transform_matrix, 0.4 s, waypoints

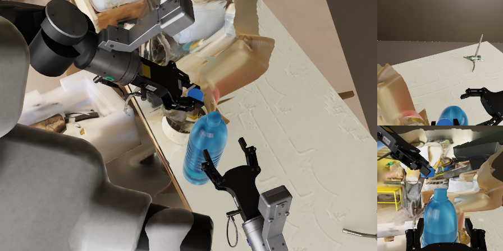R 235 -286 224, 82 56 6, 56 -83 0, 70. L 288 -203 307, 26 -76 -60, -95 -32 0, 30. Camera -92 -223 851, 50 2 -87, 21 -97 10
right matrix: -0.052 0.564 0.824 0.235 -0.039 -0.826 0.563 -0.286 0.998 -0.003 0.065 0.224; gripper: 0.070
left matrix: 0.198 -0.946 0.257 0.288 -0.569 -0.324 -0.755 -0.203 0.798 0.003 -0.603 0.307; gripper: 0.030

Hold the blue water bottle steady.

right matrix: -0.059 0.572 0.818 0.265 -0.046 -0.820 0.570 -0.258 0.997 -0.003 0.075 0.229
left matrix: 0.304 -0.858 0.414 0.275 -0.514 -0.514 -0.687 -0.239 0.802 -0.004 -0.597 0.301; gripper: 0.000
